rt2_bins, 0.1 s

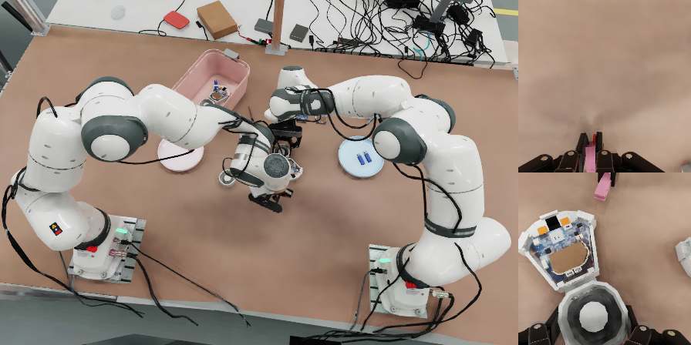R 410 -76 15, -45 0 -89, -1 100 1, 66. L 231 -64 28, 15 -5 -99, 34 94 1, 14. Camera -184 -28 1122, 41 3 -91, 10 -99 2

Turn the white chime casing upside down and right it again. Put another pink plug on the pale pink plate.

0 128 128 128 128 128 128 180 128 130 131 128 128 129 255
